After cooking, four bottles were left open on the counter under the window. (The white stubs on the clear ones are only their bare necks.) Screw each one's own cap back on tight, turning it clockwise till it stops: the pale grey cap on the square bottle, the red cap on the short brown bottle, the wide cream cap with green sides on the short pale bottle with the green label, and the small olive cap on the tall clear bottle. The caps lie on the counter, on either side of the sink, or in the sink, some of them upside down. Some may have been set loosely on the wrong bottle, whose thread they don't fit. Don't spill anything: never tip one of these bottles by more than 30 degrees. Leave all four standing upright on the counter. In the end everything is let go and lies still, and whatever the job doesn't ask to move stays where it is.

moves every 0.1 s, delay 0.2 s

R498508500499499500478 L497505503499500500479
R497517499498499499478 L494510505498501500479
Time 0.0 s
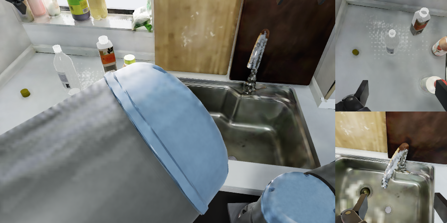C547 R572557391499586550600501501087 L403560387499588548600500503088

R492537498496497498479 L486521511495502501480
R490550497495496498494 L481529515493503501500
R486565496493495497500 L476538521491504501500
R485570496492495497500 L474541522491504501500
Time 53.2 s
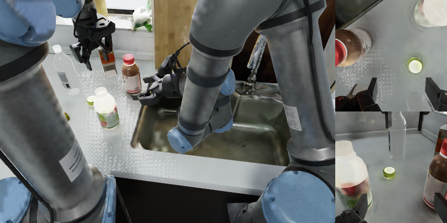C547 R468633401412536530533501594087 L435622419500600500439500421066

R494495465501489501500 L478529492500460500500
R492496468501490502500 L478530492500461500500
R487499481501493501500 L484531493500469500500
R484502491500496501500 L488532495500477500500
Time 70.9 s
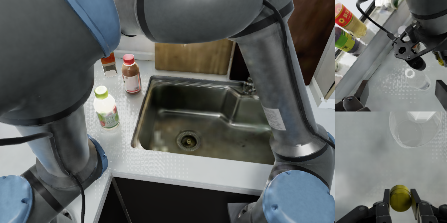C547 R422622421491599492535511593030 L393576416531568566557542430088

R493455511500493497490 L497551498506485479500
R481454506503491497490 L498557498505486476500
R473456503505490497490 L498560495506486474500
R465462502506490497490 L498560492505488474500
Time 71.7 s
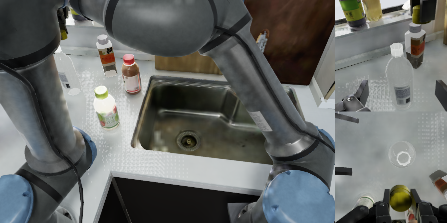C547 R407594427499600498518502598030 L392615413536538585591506458088

R488506503 L505515508501498495500
R496505501 L502505505
R497502501 L501503502
hold
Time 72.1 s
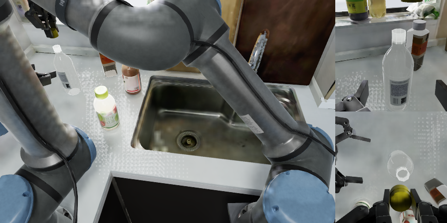C547 R403596429500600499515501599030 L393621415537534586592501461088

hold
hold
hold
R499501500 L501502504
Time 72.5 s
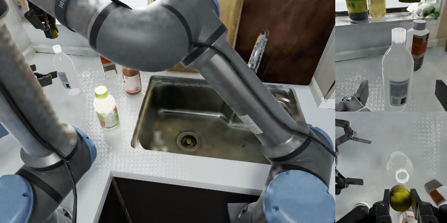C547 R402596429500600499515501599030 L393621416537534587592500461088

R498502501 L502503508
R497505503 L507507517
R496506504 L509509522
R495509505 L513513529
R495509505 L513513531
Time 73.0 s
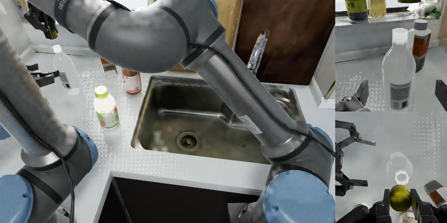C547 R401597429500600499515501599030 L395623421537534587592500461088

R497510504 L513513529
R498509503 L511511525
R500509502 L508508518
R500507502 L505506513
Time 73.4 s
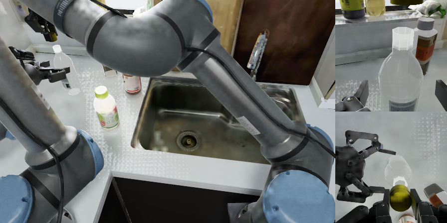C547 R400601431500600499515501599030 L399627431537534587592500461088

R501509501 L502503506499500500460
R500505501 L501502503499500500460
R501503500 L500500501500500500460
R501501500 L500499501501500500460
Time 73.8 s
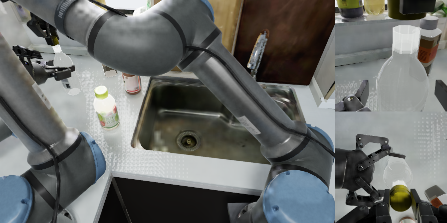C547 R399604431500600499515501599030 L401629434537534586592500461078

L499500500500500500460
L499500500500500500460
R500498501 L499500500500500500460
R500498501
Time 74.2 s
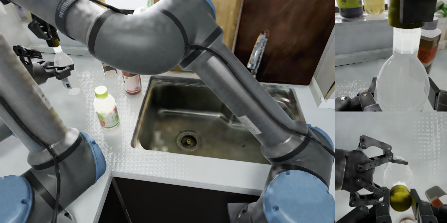C547 R400605431500600499515501599030 L401629434537534586592500461064

hold
hold
hold
R501501500
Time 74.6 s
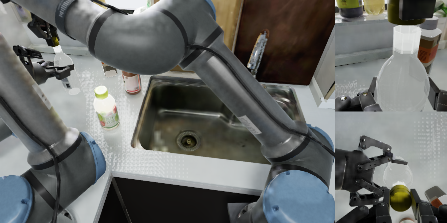C547 R400605431500600499515501599030 L401629434537534586592500461064

R502501501
R502504501
R501504501
R500507500
R500507500
R501508500
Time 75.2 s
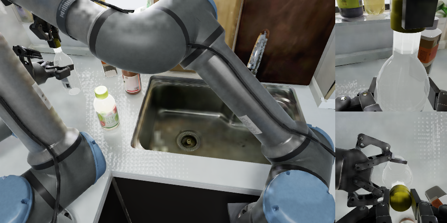C547 R400607431500600499515501599030 L401629434537534586592500461064

R501507500
R500503500
R500500500
hold
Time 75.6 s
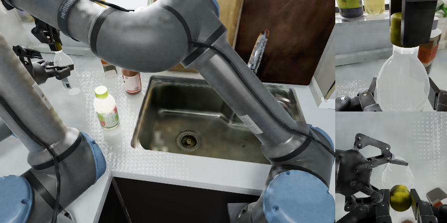C547 R400610431500600499515501599030 L401629434537534586592500461064

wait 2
R501501500
R501502500
R501502500501505500490
R501501500501509500490
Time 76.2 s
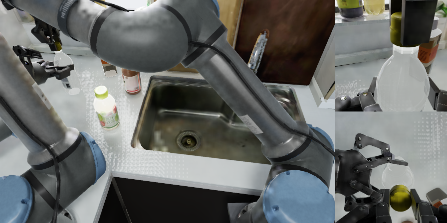C547 R400610431500600499515501599030 L401629434537534586592500461064

R501501500500520499490
R500501500500526499490
R500501500500532499490
R500501500500531500490
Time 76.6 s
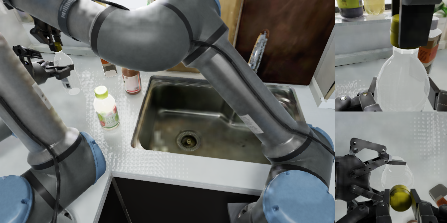C547 R400610431500600500535500594030 L401629434537534586592500461064

R501501499500532500490
R501501499500532500490
R501501500500532500490
R501502500500531500490
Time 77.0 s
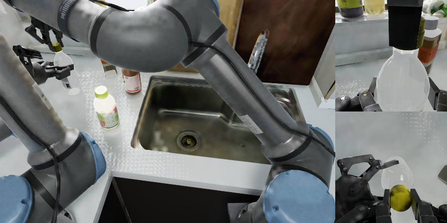C547 R400610431500600500569500572030 L401629434537534586592500461064

R500502500500531500490
R500502500500532500490
R501502499499532500490
R501502499499532500490
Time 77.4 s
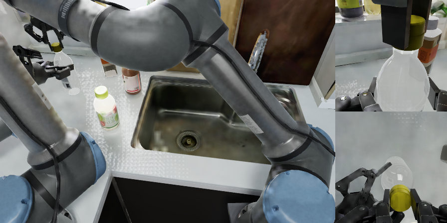C547 R400610431500600501589500545030 L401629434537534586592500461064

R501502499499532500490
R500502500500532499490
R500503500500532499490
R500503500500531500490
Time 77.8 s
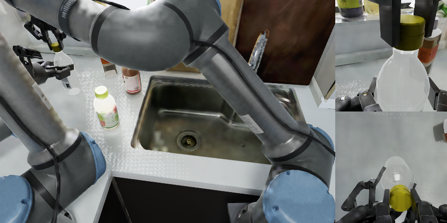C547 R400610431500600500600500501030 L401629434537534586592500461064

R500502499500531500490
R500501499500531500490
R500500499500532500490
R500501500500532500490
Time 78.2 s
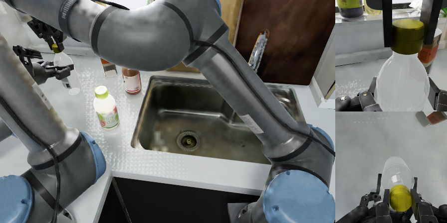C547 R400611431500600500593500462030 L401629434537534586592500461064

R500502500500532500490
R500501500500531500490
R500502500500531500490
R500501499500532500490
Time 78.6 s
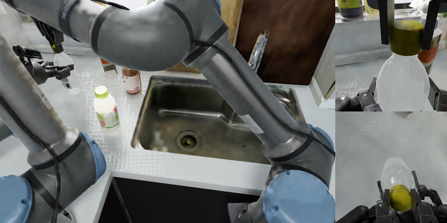C547 R400612431500600500571500429030 L401629434537534586592500461064

R500501499500532500490
R500502499500532500490
R500502500500531500490
R500500500500500500490
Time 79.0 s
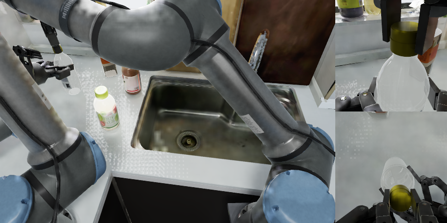C547 R400612431500600500537500407030 L401629434537534586592500461064

R500500500500500500490
R500499500500496500490
R500499500500509500490
hold
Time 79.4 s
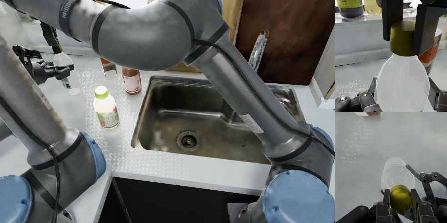C547 R400612431500600500528500404030 L401629434537534586592500461064

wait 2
R499499500500506500490
R499499500500512500490
R499499500500524500490
R500499500500532500490
